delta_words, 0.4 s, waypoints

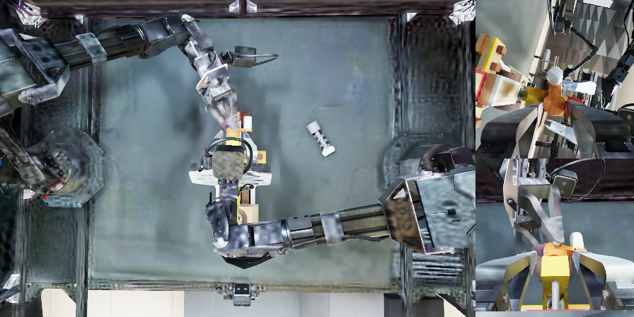R -21 529 63, 3 48 88, 100 0 -3, 41. L -23 535 90, 46 15 -88, 26 -97 -3, 25. Camera 700, -2 100 4, 100 2 0

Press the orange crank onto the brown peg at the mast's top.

R left 1 up 41 near 18 tipaway 1 ccw 5 tipright 3 open 5 L down 1 away 6 ccw 1 close 25
